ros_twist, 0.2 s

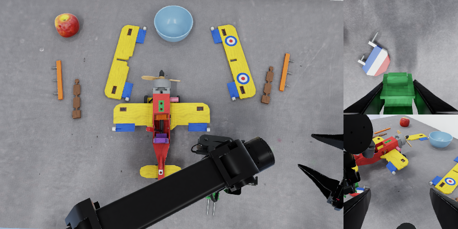R 260 -296 205, 49 78 -38, 85 -53 0, 72. L 208 -110 70, -3 0 -100, -11 -99 0, 32. Camera 145 -8 766, 32 0 -95, 1 -100 0

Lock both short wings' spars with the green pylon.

right_twist: {linear: {x: 0.001, y: 0.047, z: -0.022}, angular: {x: 0.00, y: 0.00, z: -0.01}}
right_gripper: {position: 0.073}
left_twist: {linear: {x: 0.025, y: 0.016, z: 0.049}, angular: {x: -0.11, y: -0.15, z: -0.18}}
left_gripper: {position: 0.019}
